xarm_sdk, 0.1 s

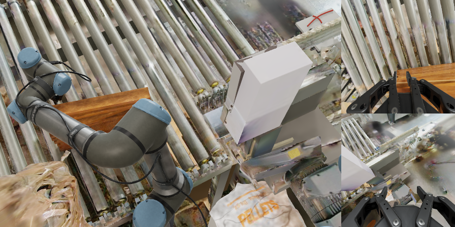R 370 -374 415, 49 -1 -87, -1 -100 1, 87. L 387 769 224, 3 1 -100, 32 -95 0, 32. Camera -383 172 1640, 49 7 -87, 15 -99 0
right.set_servo_cartesian([369.9, -373.6, 414.8, 179.4, -29.1, -0.4])
right.set_gripper_position(847)
left.set_servo_cartesian([387.0, 769.1, 223.7, 179.7, -1.9, 18.8])
left.set_gripper_position(311)

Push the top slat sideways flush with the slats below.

left.set_servo_cartesian([377.7, 761.5, 221.1, 179.8, -2.5, 24.3])
